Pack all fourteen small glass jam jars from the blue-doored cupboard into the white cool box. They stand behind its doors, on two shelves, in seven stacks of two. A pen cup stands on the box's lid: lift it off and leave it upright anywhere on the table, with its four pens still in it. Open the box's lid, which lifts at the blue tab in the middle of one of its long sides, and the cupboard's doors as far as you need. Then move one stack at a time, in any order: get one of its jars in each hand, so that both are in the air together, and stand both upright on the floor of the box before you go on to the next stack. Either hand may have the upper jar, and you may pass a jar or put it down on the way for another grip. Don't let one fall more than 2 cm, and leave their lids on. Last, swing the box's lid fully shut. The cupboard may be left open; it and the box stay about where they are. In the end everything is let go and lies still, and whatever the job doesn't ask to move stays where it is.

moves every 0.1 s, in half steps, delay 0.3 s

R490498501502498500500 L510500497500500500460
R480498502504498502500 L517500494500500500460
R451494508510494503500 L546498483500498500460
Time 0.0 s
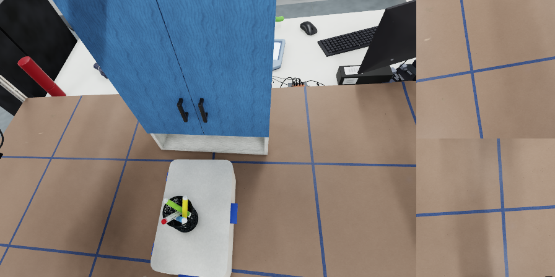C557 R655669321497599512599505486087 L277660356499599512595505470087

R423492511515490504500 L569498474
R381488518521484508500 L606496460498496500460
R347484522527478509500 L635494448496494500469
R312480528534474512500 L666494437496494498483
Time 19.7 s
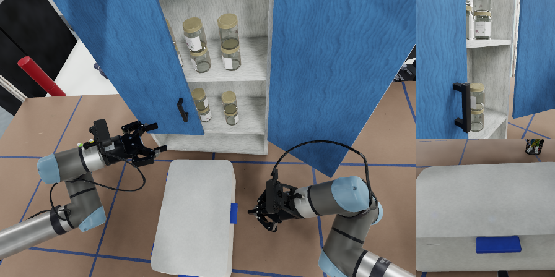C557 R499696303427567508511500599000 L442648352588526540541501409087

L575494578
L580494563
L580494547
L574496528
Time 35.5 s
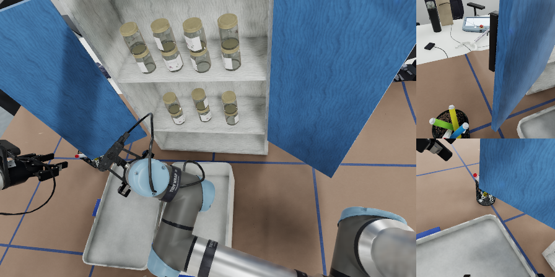C557 R413666334448574544556490583072 L344664348534570562587500451072

R697360582520562518500
R697360582520562518500
R697360582520562518500
R699360582520560520500
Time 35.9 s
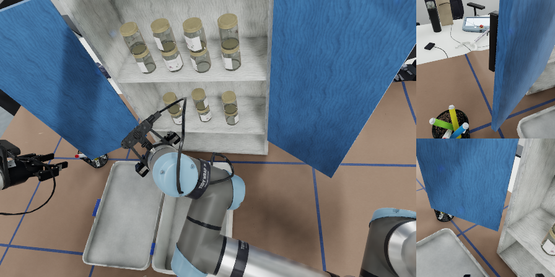C557 R435649344456565562575489565072 L344664348534570562587500451072

R699360582520560520500
R698360580520560520500
R690366577520558518500
R681372572518556518500
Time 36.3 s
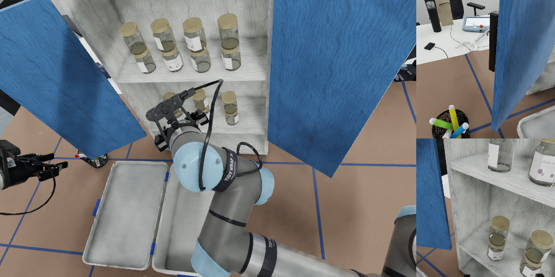C557 R458633353469557576590491543072 L344664348534570562587500451072

R658388562516548514500
R639402554514542513500
R607426540511532509500
R582444531509524507500
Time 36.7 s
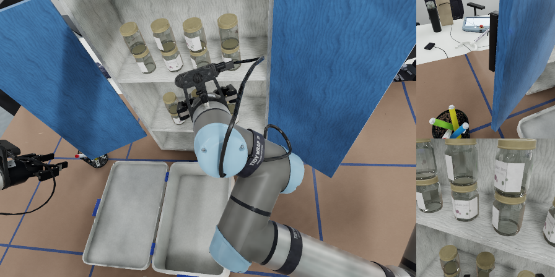C557 R480617363484548586598496520072 L344664348534570562587500451072

R555464520507516505500
R536478512504510504500
R523488507502506502500
R517494504
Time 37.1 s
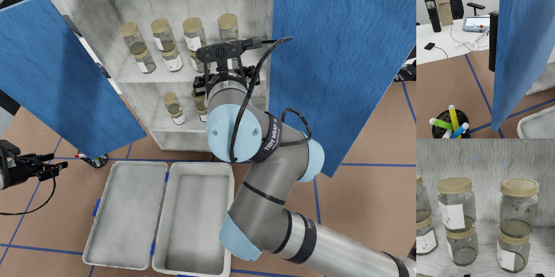C557 R493607368495544590600500506072 L344664348534570562587500451072

R512496503
R510498501
R506500499
hold
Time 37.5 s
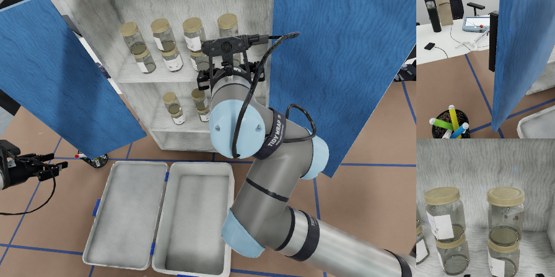C557 R496605369497542590600501503072 L344664348534570562587500451072

hold
hold
hold
hold
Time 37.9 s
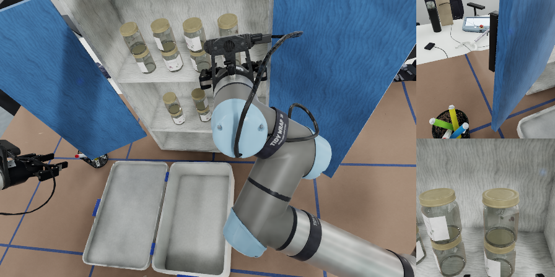C557 R497605369498542591600501502072 L344664348534570562587500451072

R497502508
R498504516
R496510539
R497514561
R497522575
R497532583
R497534581
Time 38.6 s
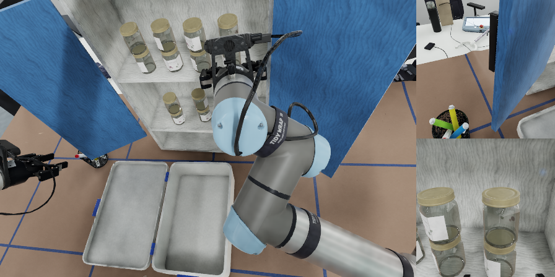C557 R497606371498542591600501502072 L344664348534570562587500451072

R499536575
R499530563
R498524553
R498514536500500498460
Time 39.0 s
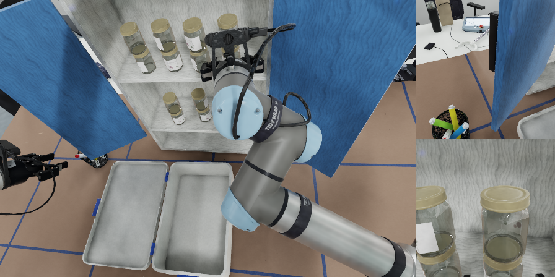C557 R497609380498542591600501502072 L344664348534570562587500451072

R499508524500500498460
R500502514500500498460
R499498508
R498496504500500500460
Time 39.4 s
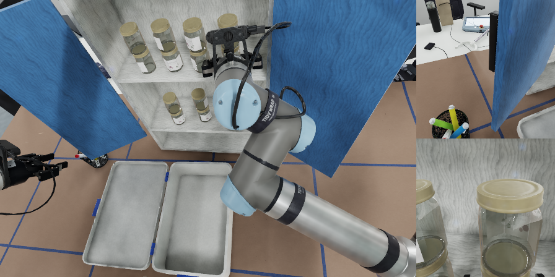C557 R497612386498542590600500502072 L344664348534570562587500451072

R498496502500500500460
R498490500500500500460
R500486496500500500460
R499488492
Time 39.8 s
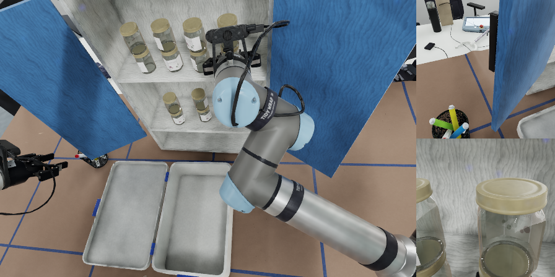C557 R497613387498543590600500502047 L344664348534570562587500451072

R497490488
R496496484
R496502482
R496506484
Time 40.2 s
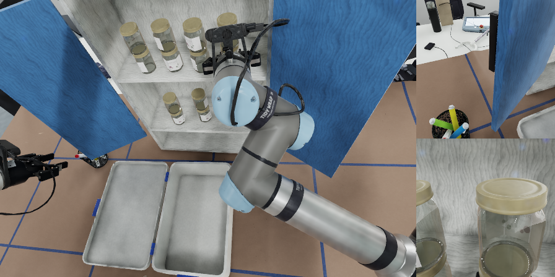C557 R497612387498543590600499502047 L344664348534570562587500451072

R497506488
R499504492500500500526
R499502494500500500526
R500500496500500500526
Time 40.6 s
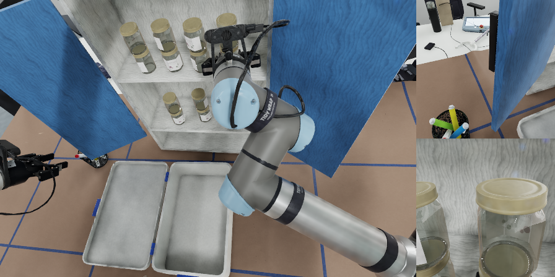C557 R496612386498543590600499502047 L344664348534570562587500451072

R500500496500500500526
R499496488500500500522
R500494480500500500507
R499486456
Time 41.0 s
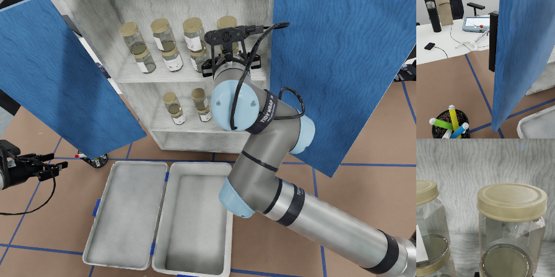C557 R496612385498542591600499502058 L344664348534570562587500451072

R498480434498502500500
R497480422494504501500
R495482418488504501500
R493476426482508502500
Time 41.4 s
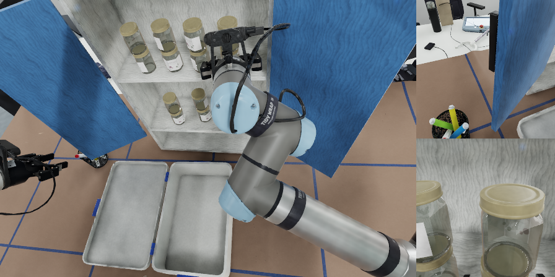C557 R496611383498542591600499502072 L344664348534570562587500451072

R491468439476508503500
R488438449468512504500
R489412457460514505500
R494380468452518504500
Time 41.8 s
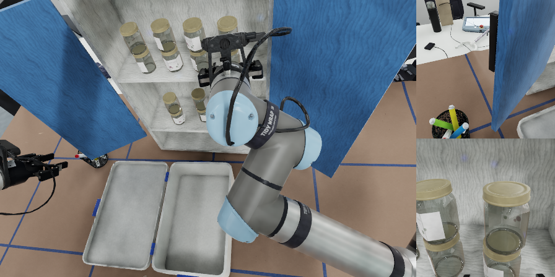C557 R496609373500546589600500500072 L344664348534570562587500451072

R495360472446520504500
R497360476448520504500
R498368480450518504500
R498394484460514503500
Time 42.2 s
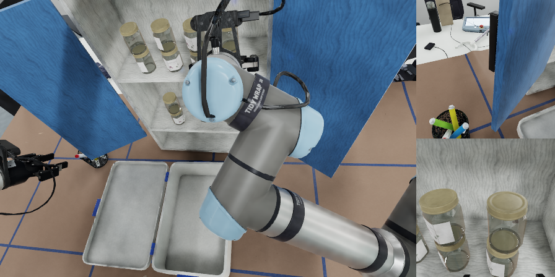C557 R494600368504560580600501495072 L344664348534570562587500451072

R499416488470512503500
R499444492482508502500
R500464496490504501500
R500480500
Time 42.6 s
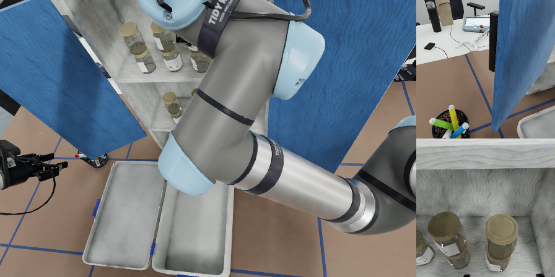C557 R494585366508575566599500488072 L344664348534570562587500451072

R500488502
R500492502
R500494502
R500496502
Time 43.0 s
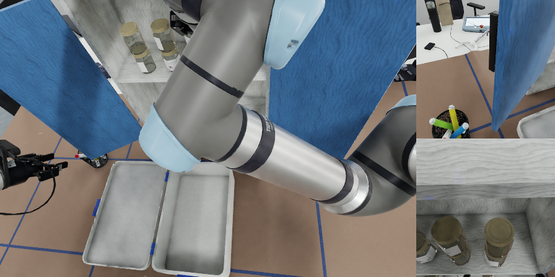C557 R494580365509579561599500485072 L344664348534570562587500451072

hold
hold
hold
hold
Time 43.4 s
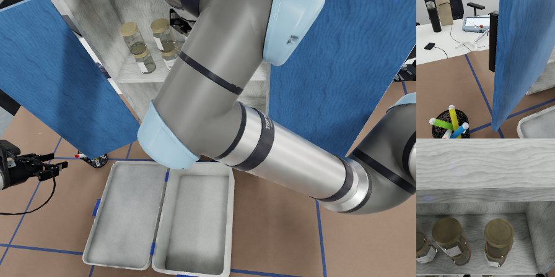C557 R494579365509579561599500485072 L344664348534570562587500451072

R501502508
R502504518
R507512541
R511520563500502502500
R517528581
R519534592
R518538588
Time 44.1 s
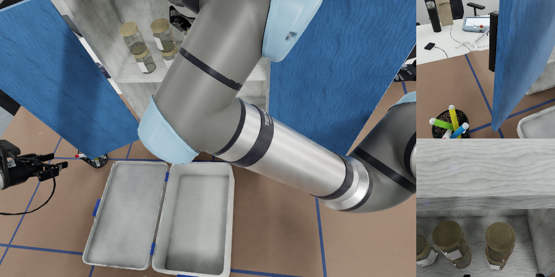C557 R494579367509579561599500485072 L344664348534570562587500451072

R517542581
R513542563
R512540549
R510530531
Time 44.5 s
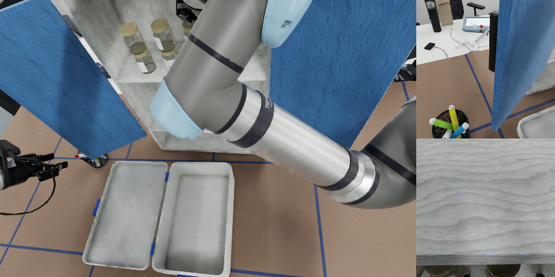C557 R495582377509579561599501485072 L344664348534570562587500451072

R506522519
R505514509498500498460
R505508506498500498460
R504506502498500498460 L510496499
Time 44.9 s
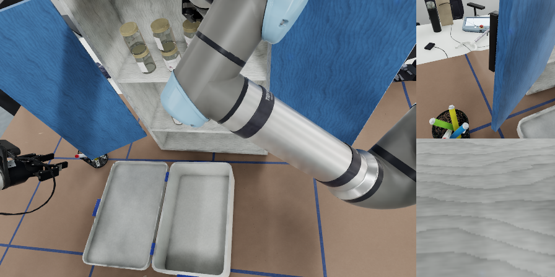C557 R496587384509579561599501485072 L344664348534570562587500451072

R504502502 L518492502500498500500
R501494494500500500460 L549478504500496500500
R501486488500500500460 L577466505500492500500
R496478466500500500460 L618448511500488500500
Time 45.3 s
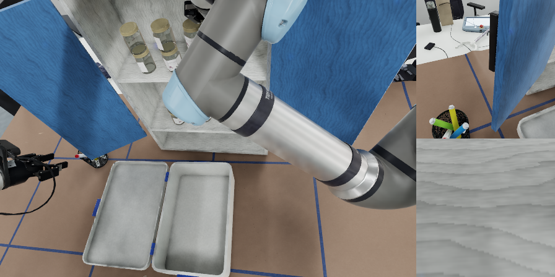C557 R497588385509579561599500485053 L344664348534570562587500451072

R490472447500500500460 L652432513500486500500
R485470423 L681418515500484500500
R479474406 L701408515500482500500
R476492398500492502490 L713402516500480500500
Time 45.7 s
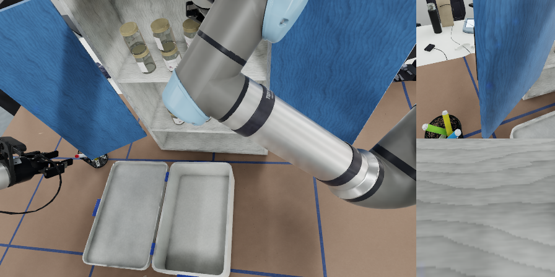C557 R497587383510579560599500484047 L352661349532571563589501454072

R474506396500486502490 L721400515500480498500
R468534399500476502490 L723396516500480498500
R466562401500468500490 L723396516500480498500
R460596396500454500490 L724394518500480500500
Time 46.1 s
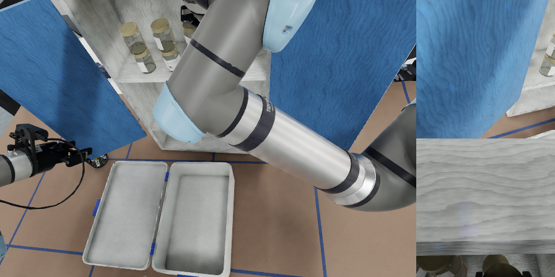C557 R496584373509579560599500485047 L375651351527571565592501461072

R453620389500442500490 L726394518500480500500
R447644375500432500490 L724396522500480500500
R442660366500424500490 L726394522500480500500
R439670358500420502490 L726394524500478500500
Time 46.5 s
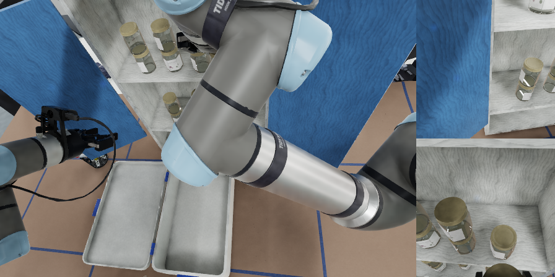C557 R492590362501579561600500498047 L402639354522571567595500469072

R437676352500418502490 L727394526500478500500
R436678350500416502490 L727394528500478500500
R436678348500416502490 L725392528500480500500
R436678348500414502490 L725392530500480500500
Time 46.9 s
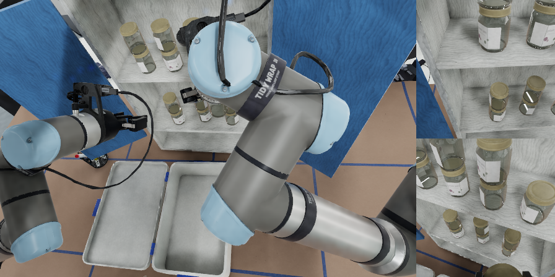C557 R485609347483579559596500527047 L429627357516571569597500477072

R436680346502414502490 L725392530500480500500
R436680346502414502490 L719396531500480498500
R438682348500416500490 L715398530500480498500
R440682348500416500490 L690410526500482498500
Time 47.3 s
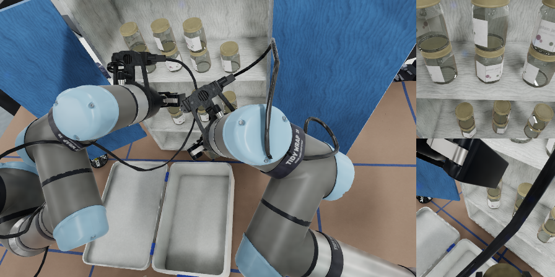C557 R477631330464579549581500559047 L456615361510571570599501486072

R440680350500416500490 L668420523500484500500
R443672358500420500490 L627438518500488500500
R448662365500424502490 L596452511500492500500
R454640382500436502490 L561468507
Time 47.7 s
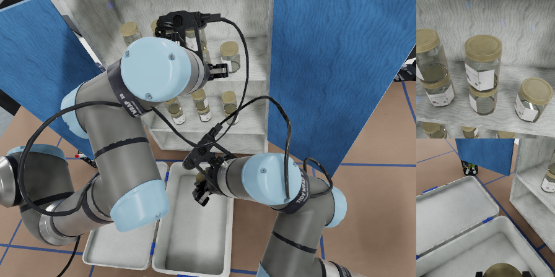C557 R470652313449579534555500583047 L481604365504571571600500494072

R462620398500444502490 L538480502
R471590421500458500490 L522488499
R479568440500468500490 L512494499
R485542459500480500490 L508496499
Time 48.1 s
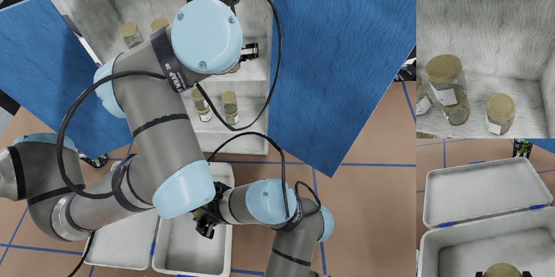C557 R463672297441579517527500596047 L494598367501571571600500498072

R491526475500488500490 L506496497
R494514485500494500490 L504498498
R497508490
R497504492
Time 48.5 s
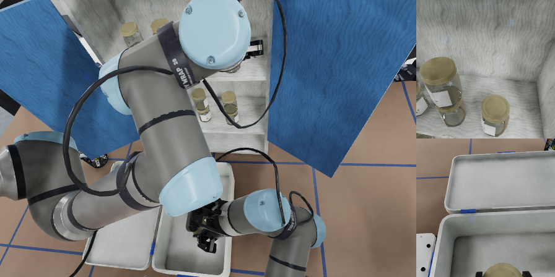C557 R460681290439579508512500599047 L496597367501571571600500498072

R497502494
R500502496
hold
hold
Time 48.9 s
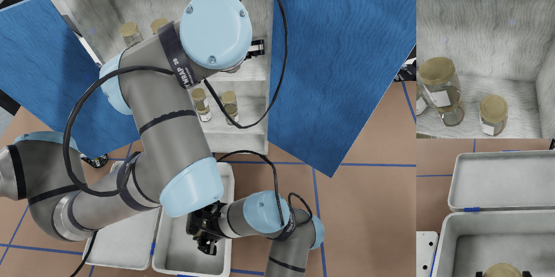C557 R460682288439579507511500599047 L496597367501571571600500498072

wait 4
L499504510
L498506518
L497514543
L493522565
L495530581
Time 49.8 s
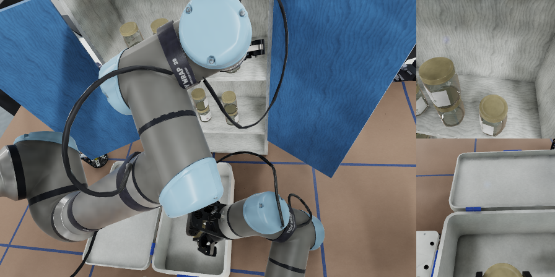C557 R460682288439579507510500599047 L496596367501571571600500498072

L494536591
L496540587
L497542581
L498538567
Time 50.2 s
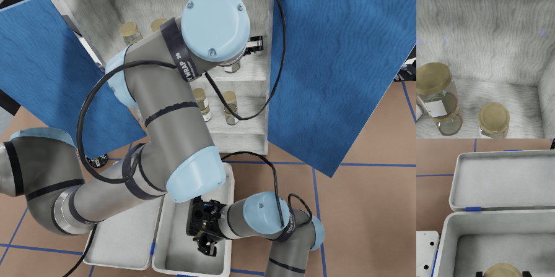C557 R460682288439579507510500599047 L496599373502571571600500498072

L496536553
L496526537
L497518525
L498510514498498500460
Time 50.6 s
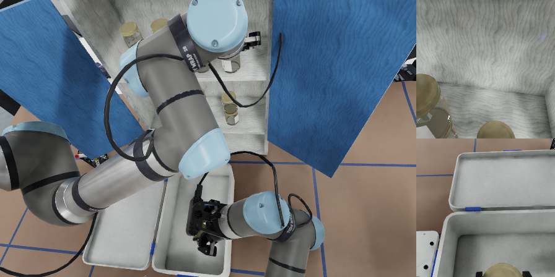C557 R460682288439579507511500599047 L496603382501571571600500498072

L497504508498498500460
L497502506498498500460
L498498504
L500488496500500500460
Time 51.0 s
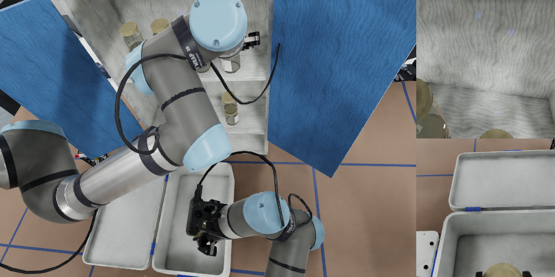C557 R460682288439579507511500599047 L496606385501571571600500498072

L501480488500500500460
L500474466502500500460
L500468446502500500460
L501470421
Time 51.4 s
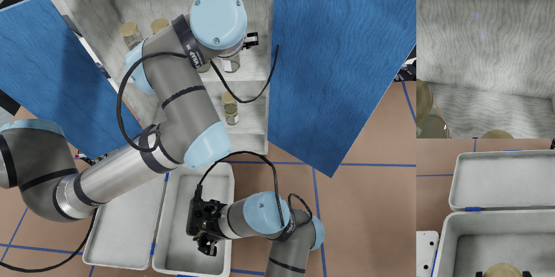C557 R460682288439579507511500599047 L496606386501571570600500499048

L501476401500504500490
L496492398500510500490
L490506396500516500490
L479540402500526500490
